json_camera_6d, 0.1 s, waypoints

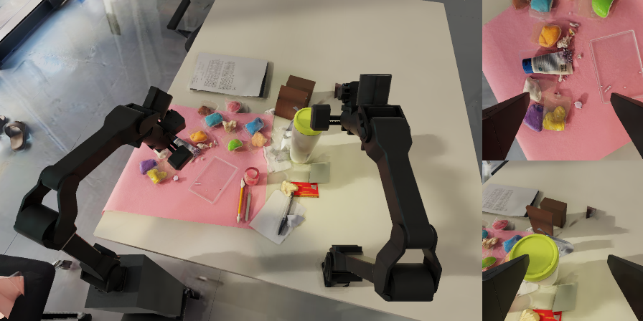R 263 -124 741, 1 -31 95, 100 0 -1, 86. L -205 -41 844, 15 18 97, 72 65 -23, 86. Camera 856, 0 -51 -86
{"right": {"position": [0.263, -0.124, 0.741], "rotation": [-0.001, -0.949, -0.315, 1.000, 0.002, -0.010], "gripper": 0.086}, "left": {"position": [-0.205, -0.041, 0.844], "rotation": [0.678, -0.735, 0.028, 0.719, 0.654, -0.234], "gripper": 0.086}}

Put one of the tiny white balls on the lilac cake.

{"right": {"position": [0.263, -0.124, 0.741], "rotation": [-0.001, -0.949, -0.315, 1.000, 0.002, -0.010], "gripper": 0.086}, "left": {"position": [-0.145, 0.029, 0.884], "rotation": [0.918, -0.384, 0.097, 0.388, 0.825, -0.410], "gripper": 0.086}}
